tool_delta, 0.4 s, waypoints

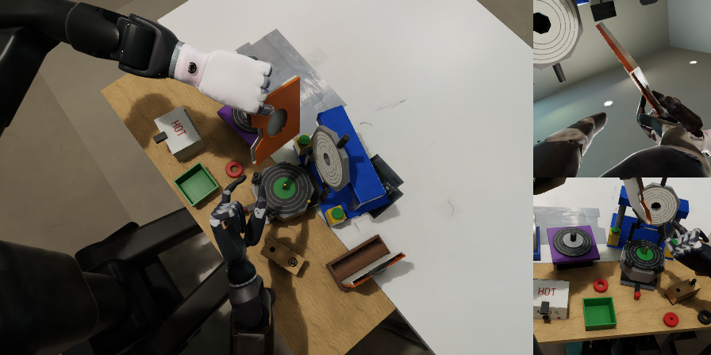R -33 634 169, 46 -15 88, -88 -21 42, 28, tips -19 83 181, -20 130 191, -27 87 128, -44 92 126, -64 97 121. L -12 572 291, 42 88 22, 81 -25 -53, 12, tips -2 108 162, -4 146 167, 13 111 115, 30 104 112, 46 110 111. Camera 917, -1 96 27, 100 1 0

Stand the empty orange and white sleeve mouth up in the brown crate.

R488505507501487478499t500501500i500499500 L515514499514473486488t500500500i500500500
